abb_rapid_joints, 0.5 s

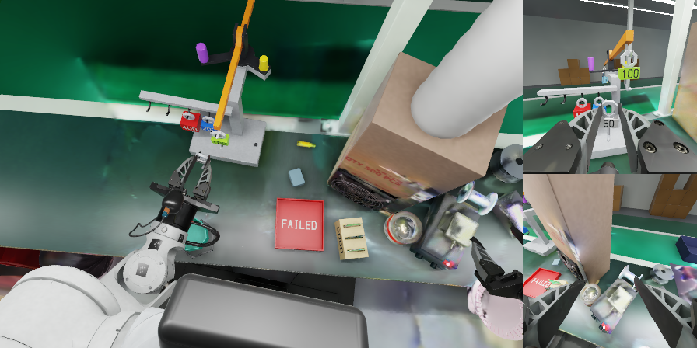R joints -124 -78 153 -120 0 27 80, 259 -411 254, 77 29 -57, 37 -93 2, 82. L joints 139 -61 -77 -118 -10 -22 19, 319 181 201, 99 -13 -7, -13 -99 -1, 27. Camera 107 6 907, 27 5 -96, 20 -98 0
T_ROB_R: MoveAbsJ [-123.6,-78.4,152.7,-120.2,0.0,26.8,80.1], vmax, fine, tool0;
T_ROB_R: g_MoveTo 82.2;
T_ROB_L: MoveAbsJ [138.9,-61.1,-76.7,-117.8,-10.0,-22.5,18.6], vmax, fine, tool0;
T_ROB_L: g_MoveTo 26.9;

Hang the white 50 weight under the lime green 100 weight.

T_ROB_L: MoveAbsJ [138.1,-63.5,-72.9,-121.9,-6.2,-17.8,19.6], vmax, fine, tool0;
T_ROB_L: g_MoveTo 0.0;
